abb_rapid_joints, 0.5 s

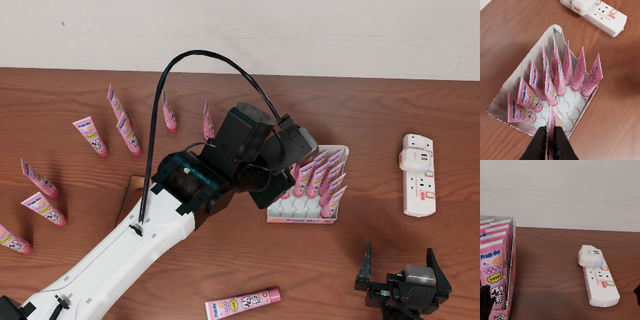R joints 4 1 1 -4 10 -7, 242 -267 196, 99 -12 -6, -11 -98 15, 96. L joints -38 100 94 -40 14 16, 367 -67 259, 39 -58 -71, -84 -54 -2, 4. Camera 75 -4 878, 44 2 -90, 4 -100 0
T_ROB_R: MoveAbsJ [4.2,1.0,1.5,-4.0,10.4,-7.3], vmax, fine, tool0;
T_ROB_R: g_MoveTo 95.6;
T_ROB_L: MoveAbsJ [-37.9,100.3,94.2,-40.0,13.6,15.7], vmax, fine, tool0;
T_ROB_L: g_MoveTo 3.7;

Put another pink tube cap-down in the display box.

T_ROB_L: MoveAbsJ [-35.6,107.3,97.3,-37.9,14.0,17.6], vmax, fine, tool0;
T_ROB_L: g_MoveTo 0.0;
